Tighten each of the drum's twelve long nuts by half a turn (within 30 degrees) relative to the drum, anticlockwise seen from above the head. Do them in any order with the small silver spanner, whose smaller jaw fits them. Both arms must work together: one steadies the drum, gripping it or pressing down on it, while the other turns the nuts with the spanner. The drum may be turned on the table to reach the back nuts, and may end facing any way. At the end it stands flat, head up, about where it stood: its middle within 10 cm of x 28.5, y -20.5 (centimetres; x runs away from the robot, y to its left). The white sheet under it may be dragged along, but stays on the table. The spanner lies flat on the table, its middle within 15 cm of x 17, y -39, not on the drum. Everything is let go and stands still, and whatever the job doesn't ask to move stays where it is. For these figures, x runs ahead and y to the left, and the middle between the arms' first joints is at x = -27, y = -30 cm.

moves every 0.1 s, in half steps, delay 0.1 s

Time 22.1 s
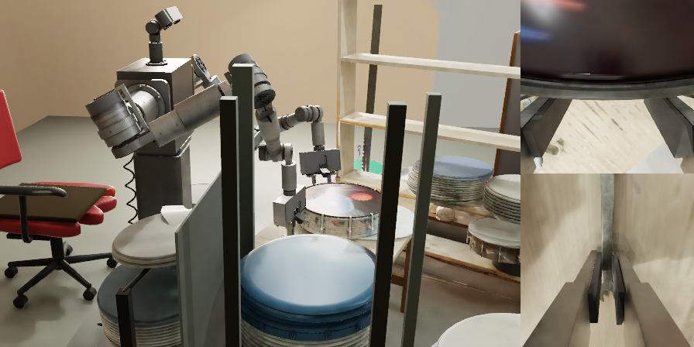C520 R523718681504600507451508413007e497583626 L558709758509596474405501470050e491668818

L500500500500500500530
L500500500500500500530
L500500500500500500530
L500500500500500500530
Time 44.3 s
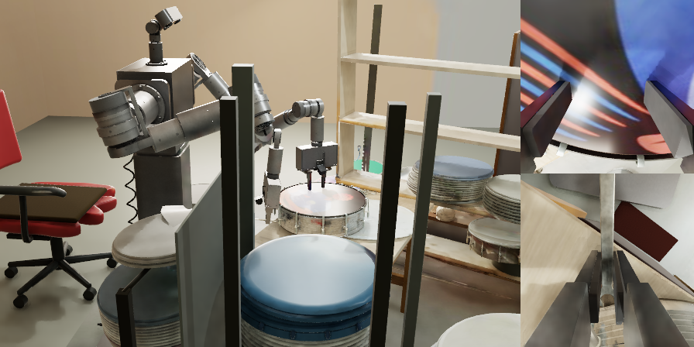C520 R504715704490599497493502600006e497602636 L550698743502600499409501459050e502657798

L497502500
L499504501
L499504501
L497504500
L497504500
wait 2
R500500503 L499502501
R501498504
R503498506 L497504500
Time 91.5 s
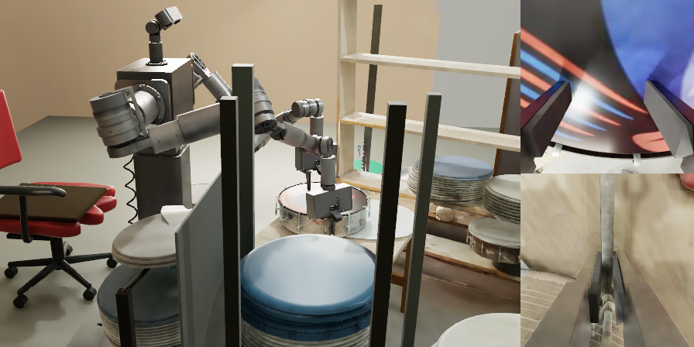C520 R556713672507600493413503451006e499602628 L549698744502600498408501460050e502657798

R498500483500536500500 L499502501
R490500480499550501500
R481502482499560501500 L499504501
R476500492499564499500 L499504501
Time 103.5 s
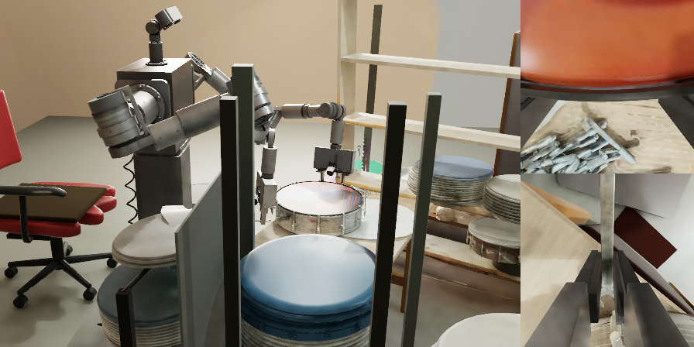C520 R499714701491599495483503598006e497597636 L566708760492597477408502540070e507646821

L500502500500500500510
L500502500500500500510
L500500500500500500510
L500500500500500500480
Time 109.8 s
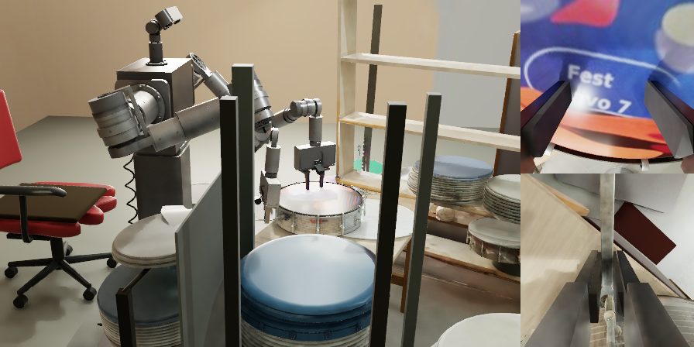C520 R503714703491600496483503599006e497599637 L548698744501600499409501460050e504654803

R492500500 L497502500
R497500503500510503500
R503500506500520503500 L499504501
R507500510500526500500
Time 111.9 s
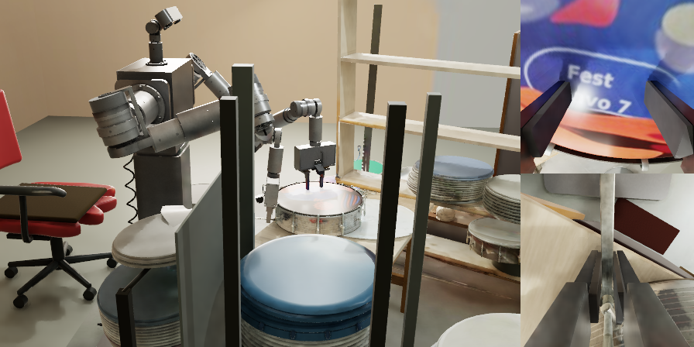C520 R505714704490599497494502600006e497602636 L548698744501600499409501459050e504654803

R507500478500400500500
R511500479500400500500
R509500486500426500500
R506500492500450500500
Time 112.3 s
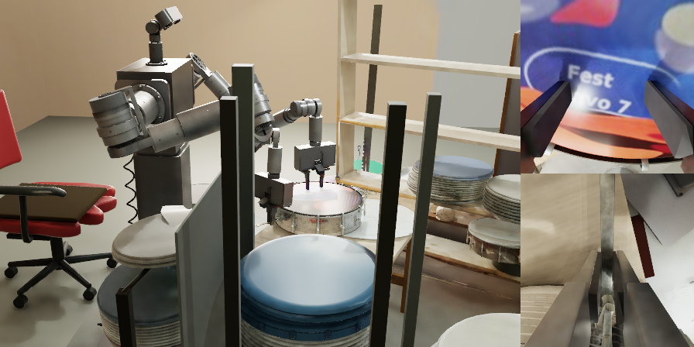C520 R507714700495600491428503569006e497602636 L548698744501600499409501459050e504654803

R500500492500480500500
R495500491500506500500
R489500494500522500500e498474507
R483500493499536501500e497466508 L499502501
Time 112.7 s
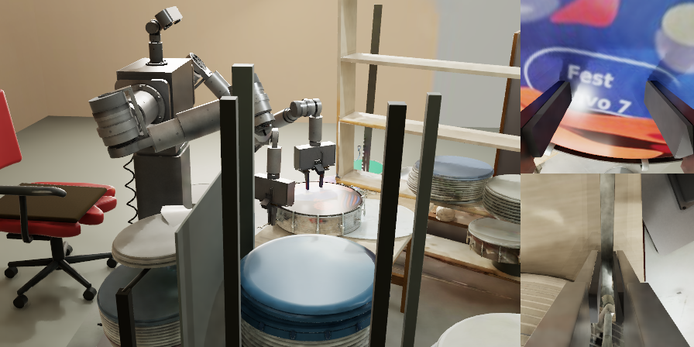C520 R506714698496600492422502563006e497601635 L548698744501600499409501460050e504654803

R483498499497548500500
R480498510499560499500 L499504501
R481500517500564500500
R485500525501566501500
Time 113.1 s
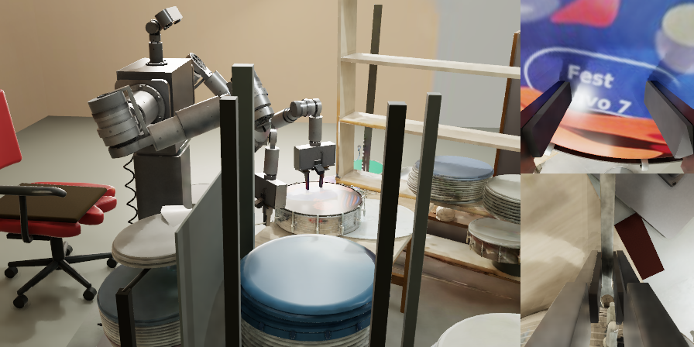C520 R502714699493599493454503588006e497598636 L548698744501600499409501460050e504654803

R495500524500560500500 L499504501
R502500523500554500500
R503502519501544501500 L499504501
R507502510500532500500 L499504501
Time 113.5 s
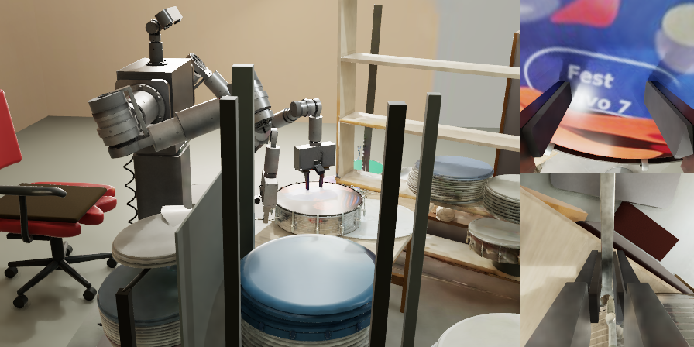C520 R502714703491600497493503600006e497600637 L548698744501600499409501460050e504654803

R510500508500530500500 L497504503
R510500508500530500500 L497502503
R511500506500520500500
R510500502500512500500
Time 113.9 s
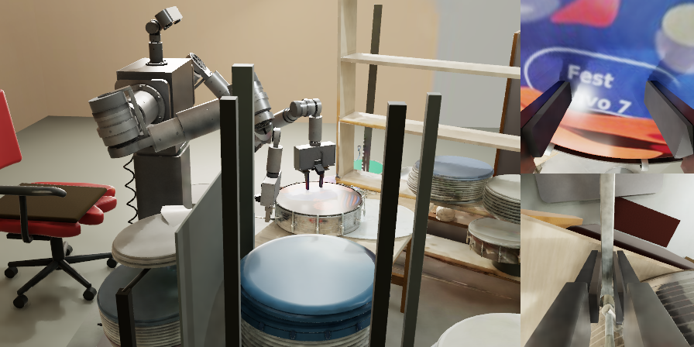C520 R504714706490600500519502598006e497601637 L548698744501600499409501460050e504654803

R506500500500506500500 L499504501
L499504501
L499504501
L499504501
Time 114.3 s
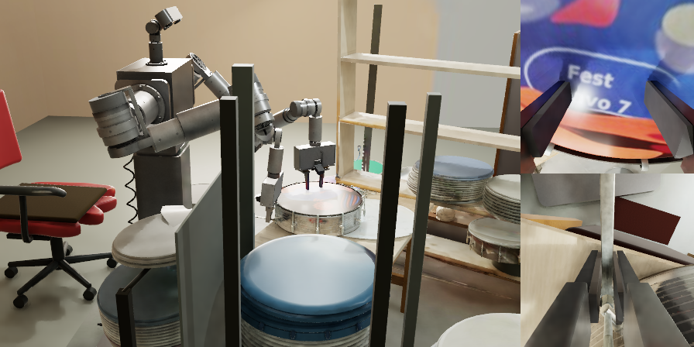C520 R504714706489599500523502597006e497602637 L548698744501600499409501460050e504654803

hold
L499504501
L499504501
hold
R496500496500480500500
R495500491500458500500
R498500486500428500500
R501500477500402500500
R507500478500396500500
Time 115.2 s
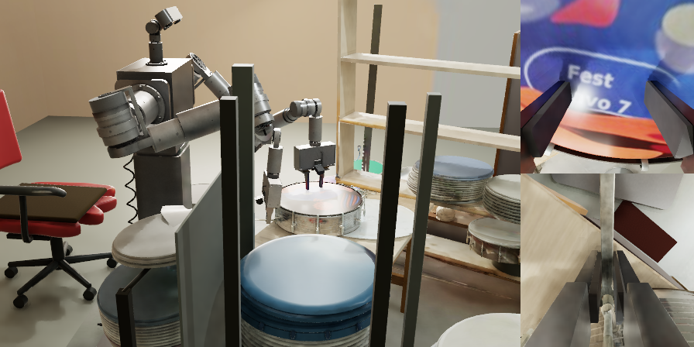C520 R504714703491599495478502597006e497602637 L548698744501600499409501460050e504654803

R511500479500396500500
R509500486500424500500
R508500490500450500500
R502500493500478500500
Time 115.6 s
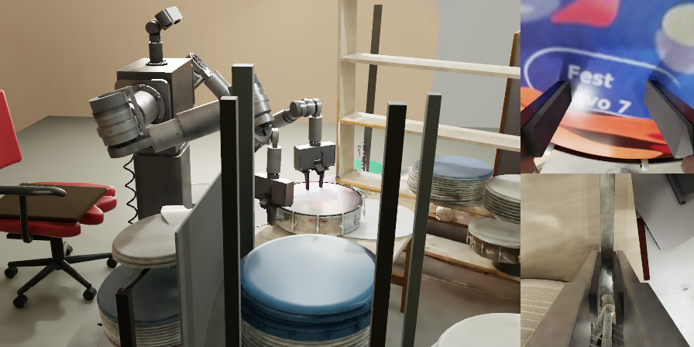C520 R507714699496600491422503562006e497602636 L548698744501600499409501460050e504654803

R495500491499506501500 L499502501
R488500492499524501500e497472506
R481500493500534500500e497464506
R482498500500548500500
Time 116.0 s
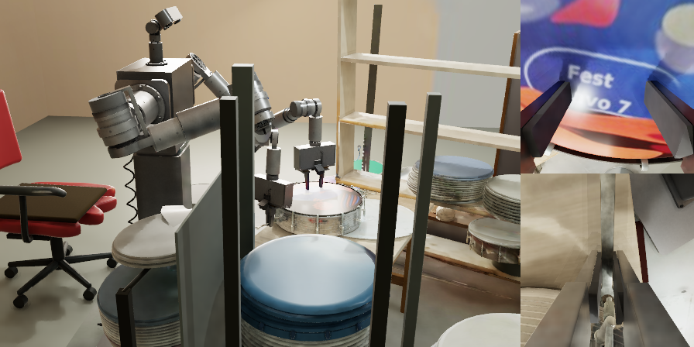C520 R505715698495599491427502568006e497600636 L548698744501600499408501460050e504654803

R480500510500560500500
R484500518500564500500
R486500523500566500500
R495500524500560500500
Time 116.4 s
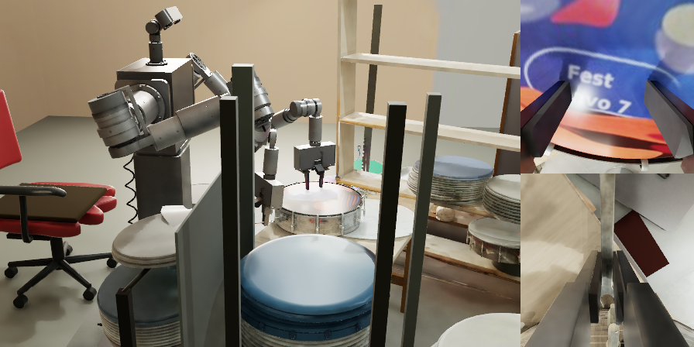C520 R502714700492599494466503594006e497598636 L548698744501600499408501460050e504654803

R500500521501554501500
R505500517501544501500
R508500512500532500500
R509500510500530500500
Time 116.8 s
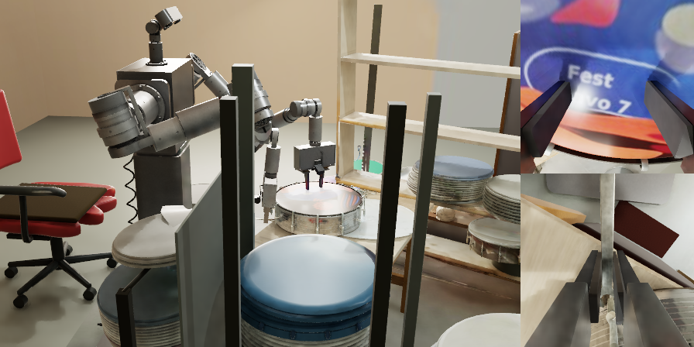C520 R502714704490599498503502600006e497599636 L548698744501600499408501460050e504654803

R510500508500530500500 L499504501
R510500505500520500500
R510500502500512500500
R506502500500506500500
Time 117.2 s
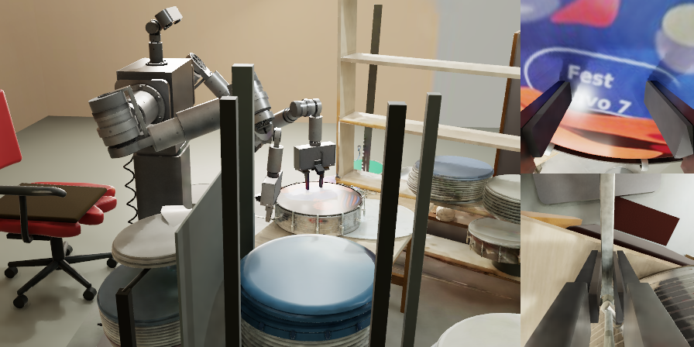C520 R504714706490599500521502598006e497600636 L548698744501600499409501460050e504654803

hold
hold
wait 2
R497500497500478500500
R496500493499458501500
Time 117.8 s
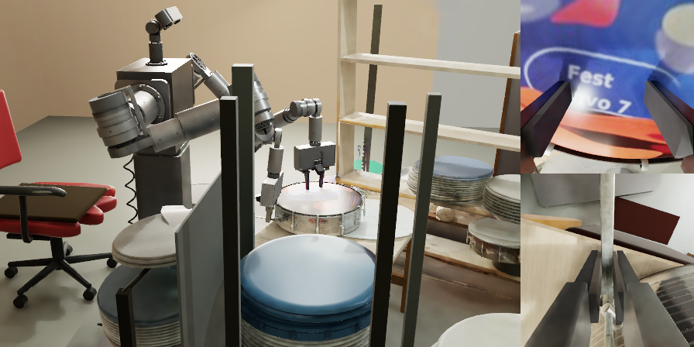C520 R504714706490599500519502598006e497601636 L548698744501600499409501460050e504654803

R499500484500428500500
R501500477501402501500
R505500476500398500500
R511500479500398500500
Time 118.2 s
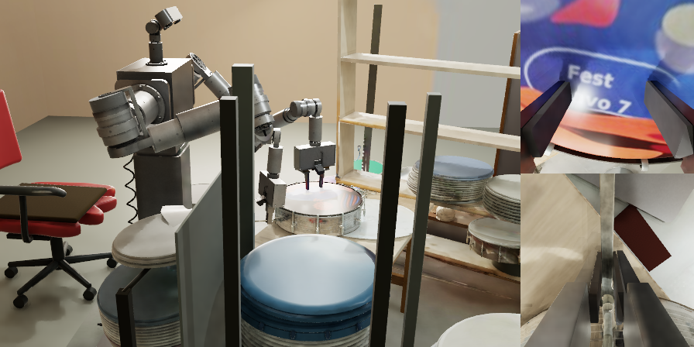C520 R505714702492599493458502591006e497602636 L548698744501600499409501459050e504654803

R511500485500422500500
R509500492500448500500
R499500490500480500500e498478504
R489500488500510500500e498466504
